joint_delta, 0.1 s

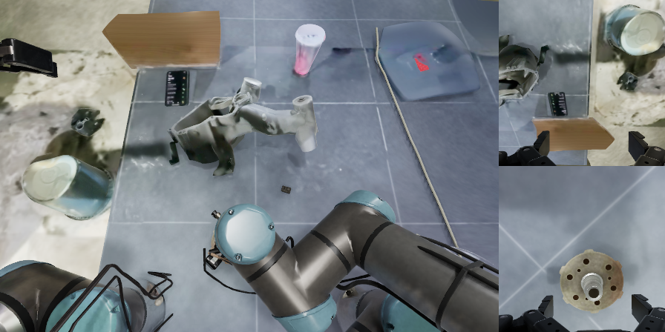R joints 131 -106 143 -137 -89 -7, 164 48 90, 11 13 -99, -75 66 0, 87. L joints 73 -127 112 -103 -81 -15, 371 352 413, 49 2 -87, -2 100 2, 87. Camera 72 2 749, 38 0 -92, 1 -100 0

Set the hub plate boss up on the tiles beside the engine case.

R503501501498500500500
